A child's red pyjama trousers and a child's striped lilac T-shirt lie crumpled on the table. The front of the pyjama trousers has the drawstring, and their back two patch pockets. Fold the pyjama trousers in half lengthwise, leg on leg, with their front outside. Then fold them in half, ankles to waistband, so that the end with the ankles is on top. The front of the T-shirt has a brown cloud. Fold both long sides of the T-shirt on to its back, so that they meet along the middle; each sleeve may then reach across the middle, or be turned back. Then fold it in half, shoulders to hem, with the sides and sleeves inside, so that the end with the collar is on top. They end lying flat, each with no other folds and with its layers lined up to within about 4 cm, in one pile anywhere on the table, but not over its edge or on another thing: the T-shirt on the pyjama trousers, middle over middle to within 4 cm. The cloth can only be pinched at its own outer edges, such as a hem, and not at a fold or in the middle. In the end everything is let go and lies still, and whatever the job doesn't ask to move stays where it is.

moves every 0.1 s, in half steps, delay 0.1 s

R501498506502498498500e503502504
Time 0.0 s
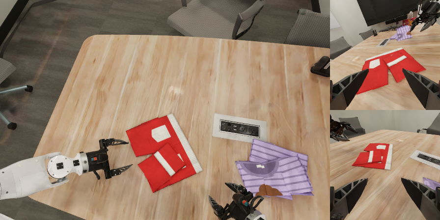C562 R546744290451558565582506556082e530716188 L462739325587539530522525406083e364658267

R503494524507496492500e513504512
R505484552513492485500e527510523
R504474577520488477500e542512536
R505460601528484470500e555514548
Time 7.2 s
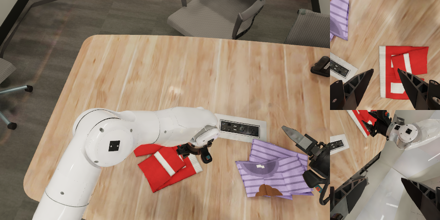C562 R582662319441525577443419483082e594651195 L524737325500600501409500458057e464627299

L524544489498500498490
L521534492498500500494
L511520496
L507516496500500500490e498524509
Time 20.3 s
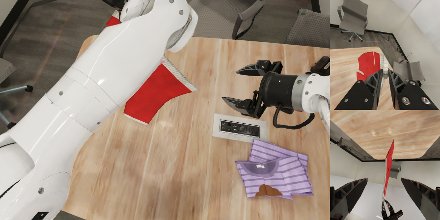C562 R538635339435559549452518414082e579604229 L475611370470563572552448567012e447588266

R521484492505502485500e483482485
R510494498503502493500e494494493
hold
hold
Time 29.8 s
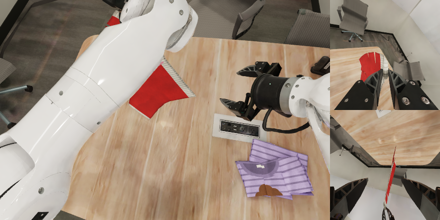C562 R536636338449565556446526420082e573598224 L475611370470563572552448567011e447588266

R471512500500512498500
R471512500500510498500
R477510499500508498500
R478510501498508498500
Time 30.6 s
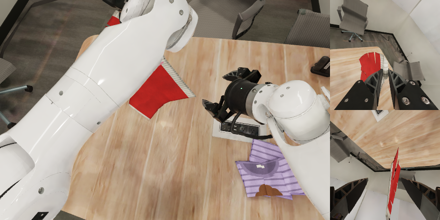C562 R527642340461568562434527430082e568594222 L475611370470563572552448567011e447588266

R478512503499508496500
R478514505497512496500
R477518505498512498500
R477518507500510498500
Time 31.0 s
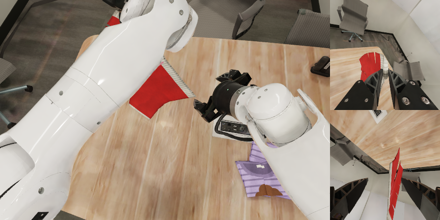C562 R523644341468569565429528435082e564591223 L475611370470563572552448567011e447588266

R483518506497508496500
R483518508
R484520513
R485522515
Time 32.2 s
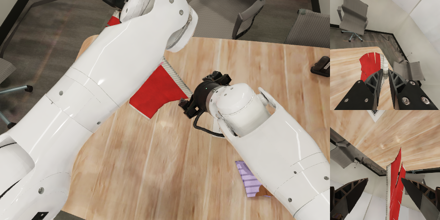C562 R515654348472570565427528438082e559590233 L475611370470563572552448567011e447588266

R496508509
R496508509
R496506509
R498504509
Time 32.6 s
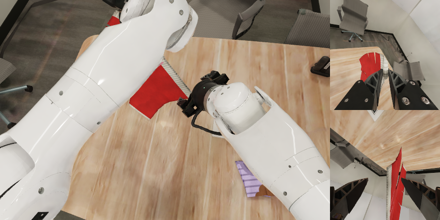C562 R514656350472570565427528438082e558590236 L475611370470563572552448567011e447588266

R497504507
R497504507
R497504507
R497504507
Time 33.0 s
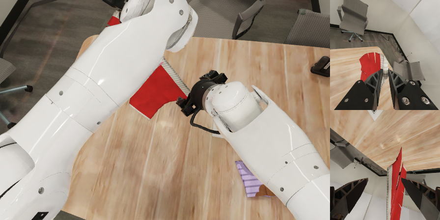C562 R514658351472570565427528438082e558590237 L475611370470563572552448567011e447588266

R497504505
R497504505
R497504507
R497504507
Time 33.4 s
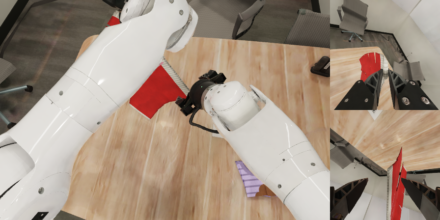C562 R514659352472570565427528438082e557590239 L475611370470563572552448567011e447588266

R497504507
R497504507
R499504506
R499500504500502502460
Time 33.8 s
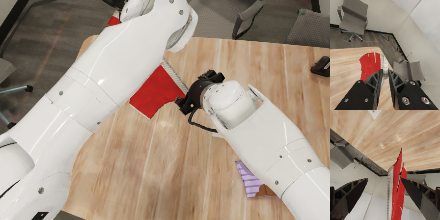C562 R513660353472570565427528438082e557590240 L475611370470563572552448567011e447588266

R500498502500502502460
R500500500500500500460
R500500500500500500460
R500500500500500500462
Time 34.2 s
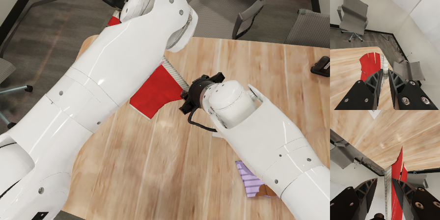C562 R513660354472570566426528439030e557591240 L475611370470563572552448567011e447588266

R500500500500500500478
R500500500500500500485
R500500500500500500485
R500500500500500500485
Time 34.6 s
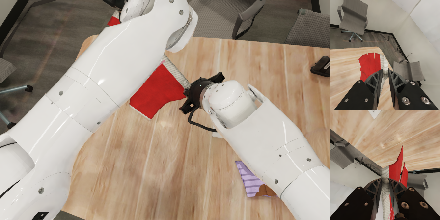C562 R513660354472570566426528439015e557591240 L475611370470563572552448567011e447588266

hold
hold
hold
hold
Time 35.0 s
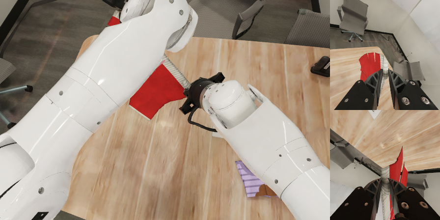C562 R513660354472570566426528439015e557590240 L475611370470563572552448567011e447588266

hold
hold
hold
hold
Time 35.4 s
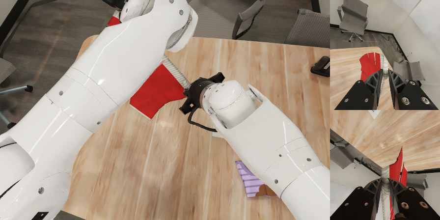C562 R513660354472570566426528439015e557590240 L475611370470563572552448567011e447588266

hold
hold
hold
hold
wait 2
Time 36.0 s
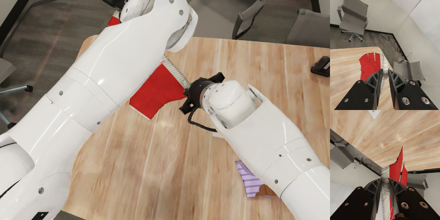C562 R513660354472570566426528439015e557590241 L475611370470563572552448567011e446588266

hold
R504496509501498496490 L502504508501500496490
R510490518502498491490 L504508518500500492490
R516488525504498489490 L503512522500500490490
R516490527504498489490 L501512522500500492490
R515492523502500489490 L500510518500500492490
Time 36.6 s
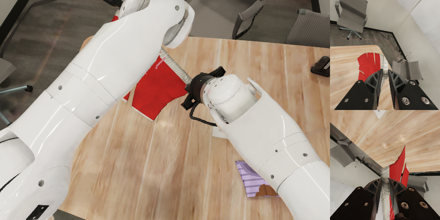C562 R515658357475570567429534438015e555590242 L476612374473564572550445567011e446589268

R513492524502500489490 L502510520500500492490
R513490524504498489490 L502508520500500492490e504506509
R516492525504498489490 L503510522500500490490e504506509
R516490525502498489490 L501508522500500492490
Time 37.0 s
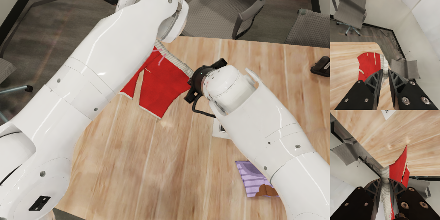C562 R517656362480571568433540438015e552590245 L477614377477565572547442567011e446590270

R515492523502498489490 L500510520499500494490
R515490523504498489490 L500510520498500492490
R516492525504498489490 L501510522500500492490
R514490526504498489490 L501510522500500492490
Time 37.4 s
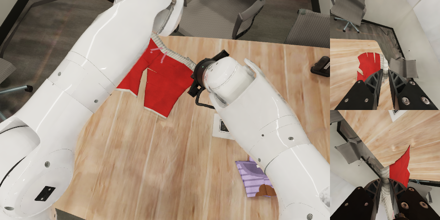C562 R520654367484571569438547437015e549590248 L477616382481566572544440567011e446591273

R516490525502500489490 L502510520500500490490
R513490524502500491490 L502508518500500490490
R515490523502498491490 L500508520500500492490
R515492523504498489490 L501510522500500492490
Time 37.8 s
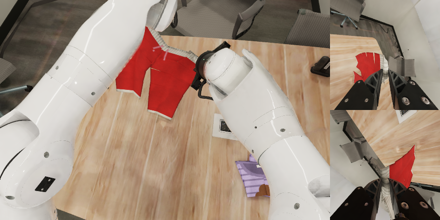C562 R522652371488571570442552437015e547591251 L478618386485567572541438567011e445593276

R516490527504498489490 L503510522500500492490
R514490526504498489490 L502510520500500490490
R515490523504500489490 L502510520500500490490
R513490524502498489490 L500510520500500492490
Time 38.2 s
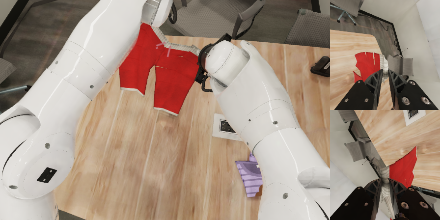C562 R525650376492570571447558438015e544591254 L479620390489568573538435566011e444595280

R516490525502498489490 L500510520500500492490
R516488527504498489490 L500510520500500490490
R514490526504498489490 L501510522500500490490
R515490523502500489490 L502508520500500492490
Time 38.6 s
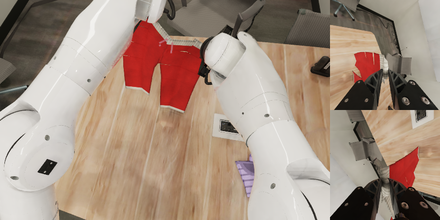C562 R527648381496569572453563438015e542593257 L479622394493568573534433566011e443596283

R515490523502500489490 L502508520498500492490
R516488525504498489490 L502508520500502492490
R516490525504498489490 L501510522500502492490
R516490525504498489490 L502512520498500492490
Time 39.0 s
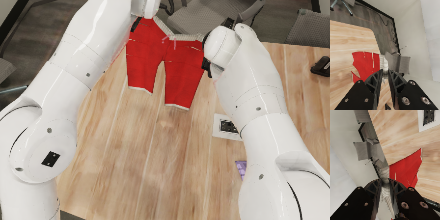C562 R530646386501568574459567439015e539594260 L480624398497568573531431566011e443599286

R513490522504498491490 L502512520498500492490
R515490523502498489490 L502510520500500492490
R516490525502498489490 L502510520500500490490
R514490526504498489490 L500510520500500490490
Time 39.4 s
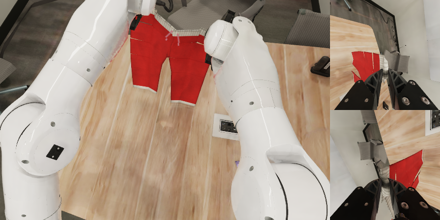C562 R533644390504566575465571439015e537596264 L480626402501569573527430566011e443602289

R516490525504498489490 L501510522500500492490
R513490524504500489490 L502510520500500492490
R515490523504500489490 L502508520500502492490
R513490522502498491490 L502508520500502492490
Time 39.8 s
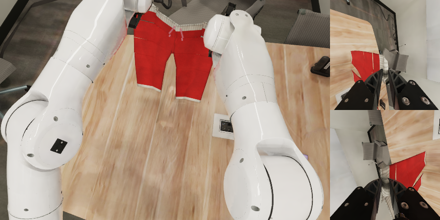C562 R535642395509564577471575441015e535599267 L481628406505568573524428566011e443605292

R515490521502498491490 L500508518500500492490
R512492520502500491490 L501508516499500494490
R510494518502500491490 L499506516499500494490
R510494516503498493490 L503506514501500494490
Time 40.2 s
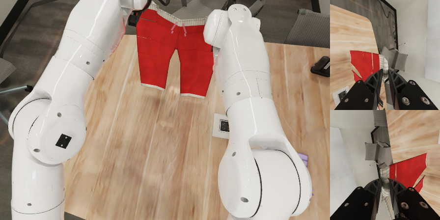C562 R537640399512562578477578441015e534602270 L481629409508568573520427566011e443608295

R509494512503498495490 L504506509
R508494511501500496490 L502506508499500496490
R508494511501500494490 L500506508
R508494511503500493490 L502504508499500496490
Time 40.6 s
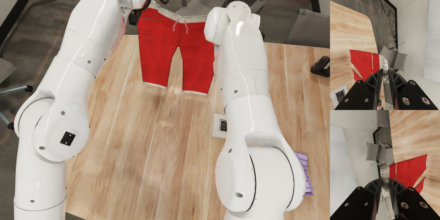C562 R539639402513561578480579442015e533604272 L481630412510568573518427566011e444610297

R508496511 L504504507
R506496511501500496490 L504504507499502496490
R506496509 L503504505
R504496507501498496490 L501504506501500496490
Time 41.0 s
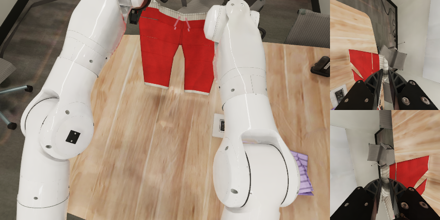C562 R540638404515560579483580443015e532605274 L482631413512568573517427566011e445613298

R506496507 L501504506
R506498507 L499504504
R506498507501500496490 L499502506
R506498507 L501504506499500496490
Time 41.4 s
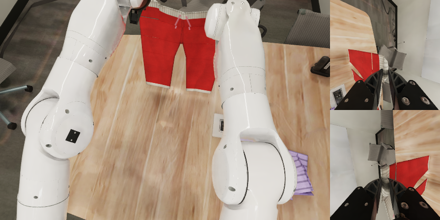C562 R540638405515559579485581443015e532607275 L482631414513567573516426565011e445614299

R506496507 L501504506
R508496509502500498490 L499502506
R506496509503500495490 L499502506
R506498507 L503504505500502498490
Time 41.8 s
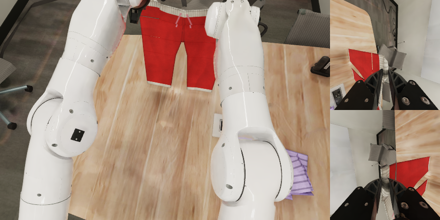C562 R541637406516558580486581443015e532608276 L482632415514567573515426566011e446616300

R503496505501500496490 L501504506
R505498503
Le498496498
Le493490497
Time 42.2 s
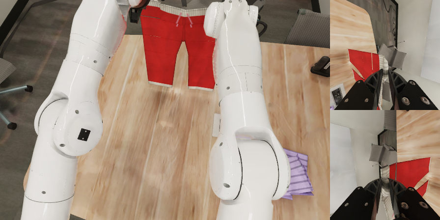C562 R541637407517557580488582444015e531609277 L482632416515567573514426565011e448619301

Le493490497
Le493490497
Le493490497
Le493490497
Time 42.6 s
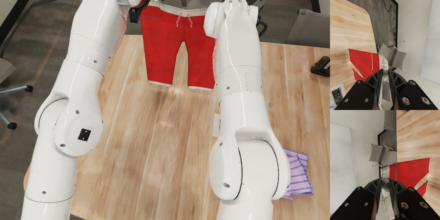C562 R541637407517557580488582444015e531609277 L482632416515567573515426565011e448619301

Le493490495
Le493490495
Le493490495
R499510494492500502490 L499508494498500498490e477472488
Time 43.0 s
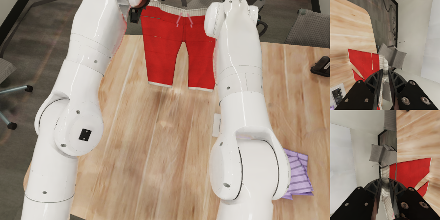C562 R542637407517557580488582444015e531609277 L482633416515567573515426566011e447618301

R498520488484500503490 L498518488e466458483
R495524485484500503490 L492524483496498501490
R495522487486500503490 L490524484494498501490
R494518481486500503490 L492518481490500502490
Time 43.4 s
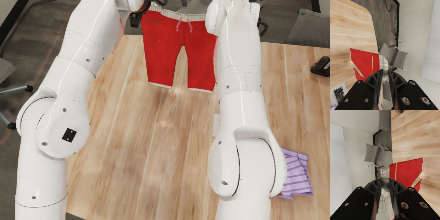C562 R541641405516565574486576436015e531611279 L482636414515568571515427567011e443612299

R493514477488500502490 L490512480488500502490
R490510473488500502490 L492508479488498502490
R492508473489500504490 L493508477488498502490
R494506481491500504490 L497506484492500502490
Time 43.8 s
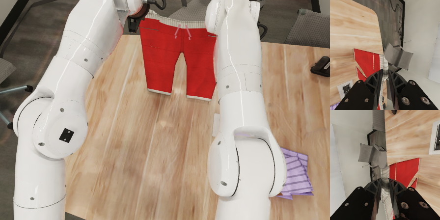C562 R540644400515572568485570430015e531611279 L481639409514575565516434573011e442612298

R494506479490500502490 L495506485492500502490
R491508477490500502490 L494508479490500502490
R490510473488498502490 L495508477488500502490
R492510473488500502490 L495508475488500502490
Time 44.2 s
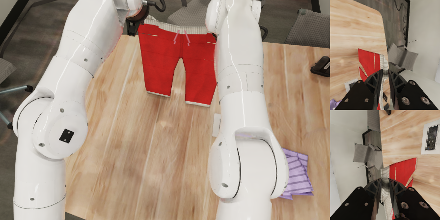C562 R540646395514577562484564425015e531610278 L480641405513579559517439578011e442611298

R494508479493500504490 L497506484492498502490
R493512485495500503490 L497510486
R495516487 L496512491498500498490
R493518487496500501490 L493514487496500499490
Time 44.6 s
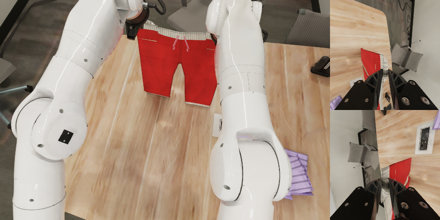C562 R539649392513580558483560421015e531608276 L480643402511582556518443580011e442610297

R495514487 L494512491
R493512487 L498510490498500500490
R494512489496500501490 L496510491
R494508491 L497506495498498500490
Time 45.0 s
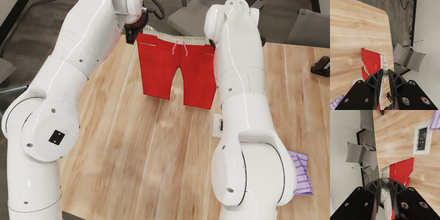C562 R538652390513581557483558420015e532606274 L479646400511583554518445581011e439608296

R497508495 L495506495
R497510495 L497506496
R497508495 L497508496
R495508495 L495506497
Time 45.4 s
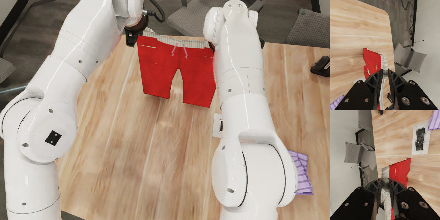C562 R538654389513582556483557420015e532605274 L479647399511584553518446582011e438607295

R497508495 L495504497
R497506496 L498504498
R497506496 L498504498
R495506497 L497504496
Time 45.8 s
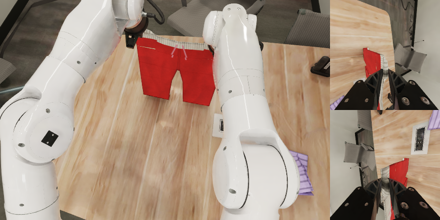C562 R538656388513582556483557420015e532604273 L479649398511584553518446582011e437606295

R495506495 L497504496
R497504495 L498504498
R497504496 L498504498
R497506496 L496504499
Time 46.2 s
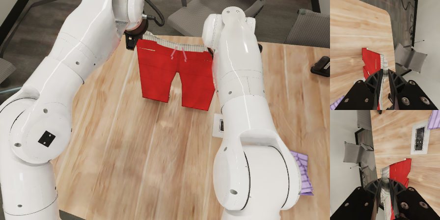C562 R538657387513582556483557420015e532604273 L479650398511584553518446582011e437606294

R495506497 L497504496
R495506495 L497504496
R497504496 L498504498
R497502496
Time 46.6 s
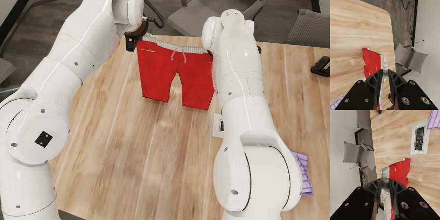C562 R538659387513582556483557420015e532603272 L478651397511584553518446582011e436605294

hold
R496498499
R498498498
R498498498
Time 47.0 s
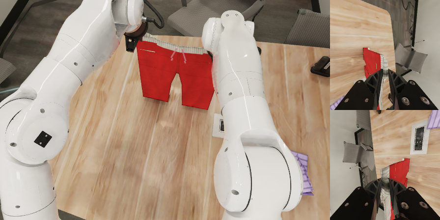C562 R538659387513582556483557420015e532603272 L478651397511584553518446582011e436605294

hold
hold
L503528475488500501490e500502500
L513586417460500506490e507504505
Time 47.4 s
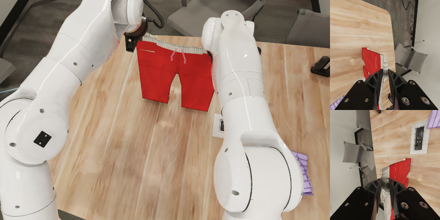C562 R537659387512582556483557420015e532603272 L478652396511585552518447583011e436605294

L518624370439500513490e514510507
L518600384450502513490e514510507
L511544445479502506490e507504503
L503510487
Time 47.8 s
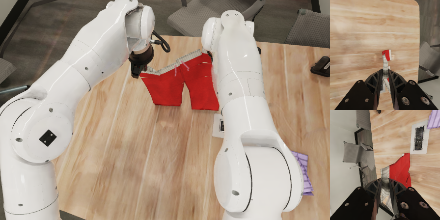C562 R537659387512582556483557420015e532603272 L481670376505597523520477595011e437606295

hold
hold
hold
hold
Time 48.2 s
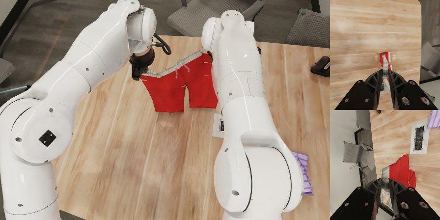C562 R537659387512582556483557420015e532603272 L481671375505597522520477595011e437606294

R501510487496500501490e503496495
R505536454484500503490e507484484
R509564414473500506490e510474471
R509576388467500507490e513468463
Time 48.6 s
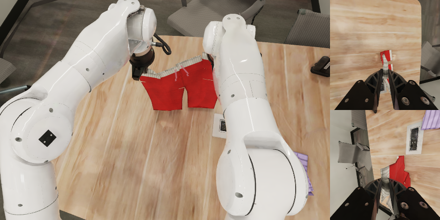C562 R538664380511586550482551416015e533601270 L481671375505597522520477595011e437606294

R507570388469500507490e513470463
R504546422478500505490e509480474
R503520465490500502490e504492489
R500504492
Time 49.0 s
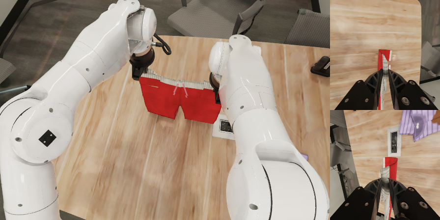C562 R539675362507594534480534408015e535596264 L481671375505597522520477595011e437606294

hold
hold
hold
hold
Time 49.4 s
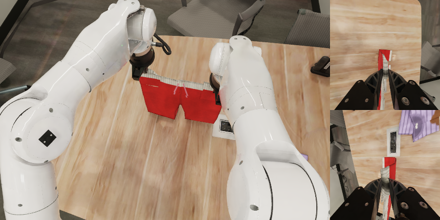C562 R539675362507594533480534408015e535596263 L481671375505597522520477595011e437606294

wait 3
R496506491504500499490 L496506491496500501490
R492512483506500499490 L492512481492500502490
R491516477506500499490 L489514476490500502490
R491516477506500499490 L489514476492500502490
R491514477506500499490 L489514476492500502490
